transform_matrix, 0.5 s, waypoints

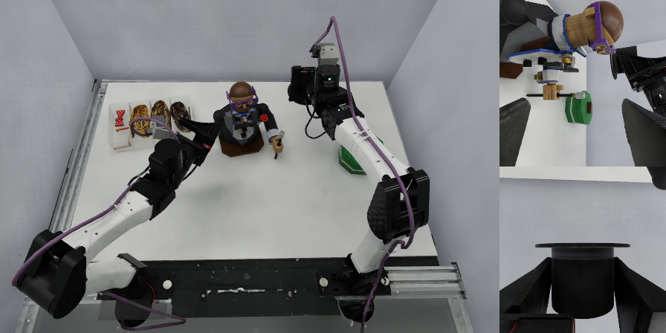R 511 -180 262, 94 8 -33, -8 100 1, 70. L 348 90 240, 93 -34 -15, 1 -36 93, 91. Camera -170 17 962, 50 -3 -87, -2 -100 3
right matrix: -0.327 -0.082 0.942 0.511 -0.018 0.997 0.080 -0.180 -0.945 0.009 -0.327 0.262; gripper: 0.070
left matrix: 0.373 0.015 0.928 0.348 0.868 -0.359 -0.343 0.090 0.328 0.933 -0.147 0.240; gripper: 0.091

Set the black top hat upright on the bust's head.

right matrix: -0.332 -0.345 0.878 0.494 -0.125 0.939 0.322 -0.072 -0.935 -0.003 -0.355 0.327; gripper: 0.029
left matrix: 0.374 0.016 0.927 0.348 0.867 -0.361 -0.343 0.090 0.330 0.932 -0.149 0.240; gripper: 0.092
